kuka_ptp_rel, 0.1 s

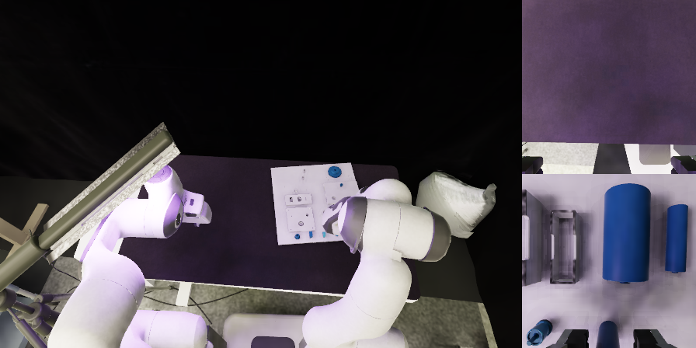R joints -14 19 -1 -147 3 167 22, 424 -370 42, 0 0 -100, 8 -100 0, 29. L joints -1 -39 0 -159 1 120 46, 328 243 305, 0 1 -100, -5 -100 -1, 78. Camera -102 -42 1215, 56 3 -83, 2 -100 -3

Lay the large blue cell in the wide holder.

R: PTP_REL {A1 0.26, A2 -1.74, A3 -0.16, A4 0.51, A5 -0.28, A6 -2.29, A7 0.38}
R: GRIP(28.4)
